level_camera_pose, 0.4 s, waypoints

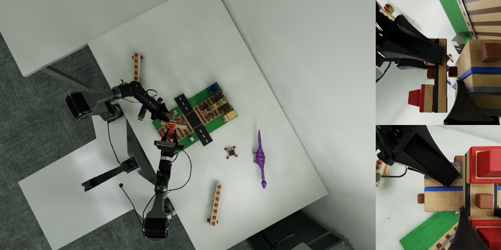R -77 1191 16, 16 35 92, 99 0 -17, 31. L -99 1186 89, 68 48 -56, 15 66 74, 31. Camera 1331, 0 100 4, 100 0 0
R481798254516535592599500483031 L475797272568548444515566574031

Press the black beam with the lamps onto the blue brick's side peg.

R481799254516535592599500483000 L475797272568548444515566574000
